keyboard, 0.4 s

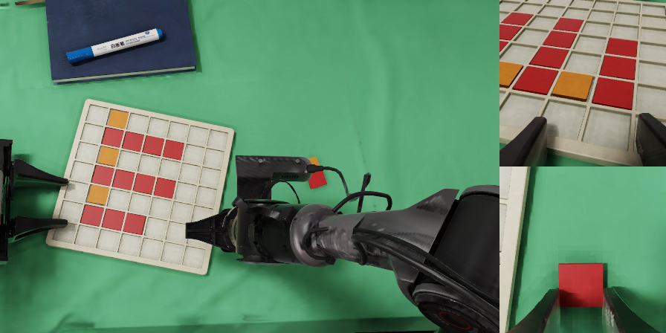R 93 848 191, 2 97 22, 100 -3 2, 24. L -162 849 221, 94 34 7, 8 -2 -100, 50. Camera 865, 11 94 31, 99 -11 0

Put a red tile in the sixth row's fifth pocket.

R> a71 r23 s12 k8 e7 j5 x7
